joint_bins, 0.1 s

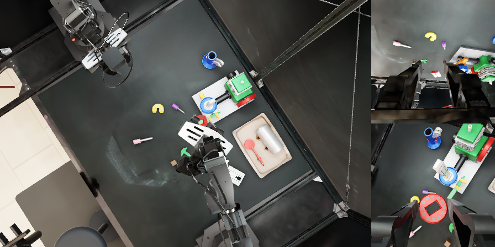R joints -16 -1 2 -6 61 -131, 150 -26 247, 18 42 -89, 47 -83 -30, 45. L joints 5 -51 51 6 56 -5, 39 245 201, 10 -57 -81, 98 18 -1, 32. Camera 92 -31 1059, 2 3 -100, 84 -55 0

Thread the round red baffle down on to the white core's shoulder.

125 134 120 124 127 103 0 128 128 128 128 128 128 126
